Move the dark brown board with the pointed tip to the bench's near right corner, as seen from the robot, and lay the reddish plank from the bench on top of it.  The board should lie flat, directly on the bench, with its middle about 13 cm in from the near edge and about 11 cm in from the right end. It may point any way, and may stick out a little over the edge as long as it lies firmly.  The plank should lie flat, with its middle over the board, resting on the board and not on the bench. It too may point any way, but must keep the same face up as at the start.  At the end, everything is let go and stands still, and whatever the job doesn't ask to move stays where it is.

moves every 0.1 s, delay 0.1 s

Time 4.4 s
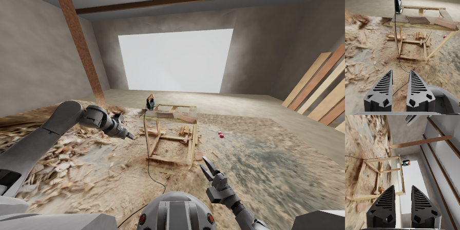C527 R545645358464505593510401509059e599590213 L416616389506582556600499491060e383555270 E500527

R499501493502498496500 L494494498499500500500e492472497
R498499492503497495500 L492490499
R499500492502497495500 L494492499499500501500
R499500493502497495500 L497495498e496478499
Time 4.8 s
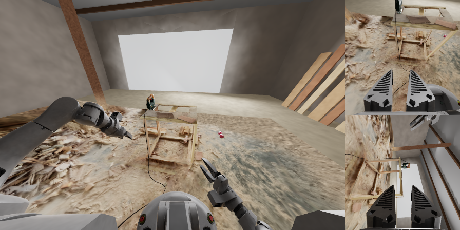C527 R545645356461504592504400507059e601589212 L414615388506583555600499490060e381547269 E500527

R499499494502498496500 L496493499e495474497
R499498494502498496500 L495491500
R499498494502498496500 L496493499
R500498496502498497500 L499496498499500499500e498483499
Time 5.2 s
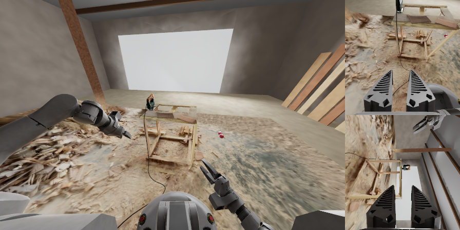C527 R544644354458504591499400504059e602587212 L412613387505584555600500491060e380540269 E500527

R500499498 L501498499e499485500
L498493503
L500496502
hold
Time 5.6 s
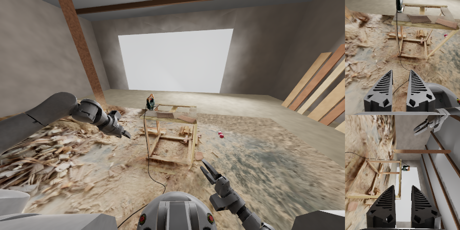C527 R544644353458504591498400503059e603587212 L412612387505584554600499491060e379537269 E500527

hold
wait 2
B505500498
B510500495
B515499493
